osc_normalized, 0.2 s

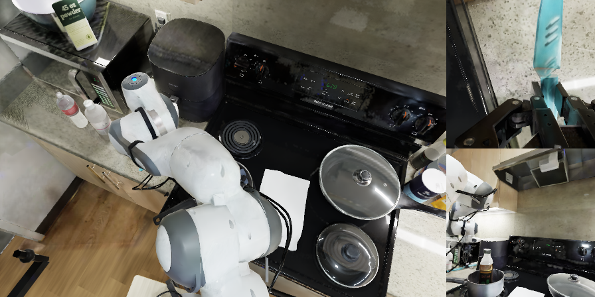R 559 347 126, -1 -2 -100, 37 93 -2, 19. Camera 148 8 1036, 45 12 -89, 26 -97 0

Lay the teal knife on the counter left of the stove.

[0.016, 0.017, -0.161, 0.000, 0.000, 0.000, 1.00]
